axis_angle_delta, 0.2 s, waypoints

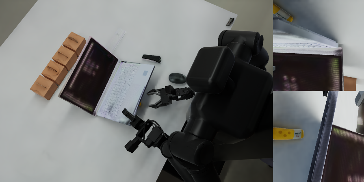R 241 21 48, 76 50 -40, 55 -83 0, 61. L 294 159 132, 79 -28 -54, 58 8 81, 63. Camera 135 360 1325, 14 -26 -95, -87 -48 0

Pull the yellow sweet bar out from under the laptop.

right position: 0.2 0.6 -0.1; rotation: -0.01 0.09 1.00 0.4; gripper: 6.1
left position: 0.0 0.0 0.0; gripper: 6.2
